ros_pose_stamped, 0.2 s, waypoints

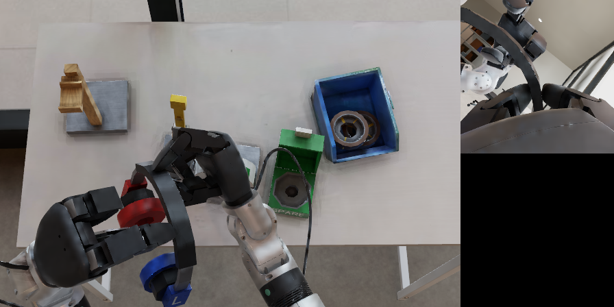R 289 84 276, -33 84 43, 76 -3 65, 9, tips -23 79 126, -23 96 123, -56 47 56. L 205 78 306, 27 -90 -36, -12 -40 91, 45, tips 13 51 126, 12 104 132, 44 34 51. Camera 39 1 1029, 34 -1 -94, -3 -100 0
right_pose: {position: {x: 0.2889, y: 0.0844, z: 0.2759}, orientation: {x: -0.106, y: -0.524, z: -0.710, w: 0.459}}
right_gripper: {position: 0.0092}
right_thumb: {thumb_x: -0.0231, thumb_y: 0.0788, thumb_z: 0.1259}
right_index: {index_x: -0.0230, index_y: 0.0962, index_z: 0.1230}
right_middle: {middle_x: -0.0563, middle_y: 0.0472, middle_z: 0.0560}
left_pose: {position: {x: 0.2049, y: 0.0784, z: 0.3063}, orientation: {x: 0.823, y: 0.023, z: 0.147, w: 0.548}}
left_gripper: {position: 0.0454}
left_thumb: {thumb_x: 0.0127, thumb_y: 0.0506, thumb_z: 0.1264}
left_index: {index_x: 0.0119, index_y: 0.1040, index_z: 0.1319}
left_middle: {middle_x: 0.0439, middle_y: 0.0342, middle_z: 0.0515}

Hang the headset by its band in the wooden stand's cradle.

right_pose: {position: {x: 0.2886, y: 0.0846, z: 0.2760}, orientation: {x: -0.107, y: -0.522, z: -0.710, w: 0.461}}
right_gripper: {position: 0.0000}
right_thumb: {thumb_x: -0.0230, thumb_y: 0.0792, thumb_z: 0.1257}
right_index: {index_x: -0.0231, index_y: 0.0965, index_z: 0.1231}
left_pose: {position: {x: 0.2107, y: 0.0607, z: 0.2995}, orientation: {x: 0.825, y: 0.019, z: 0.149, w: 0.546}}
left_gripper: {position: 0.0414}
left_thumb: {thumb_x: 0.0129, thumb_y: 0.0500, thumb_z: 0.1264}
left_index: {index_x: 0.0120, index_y: 0.1045, index_z: 0.1320}
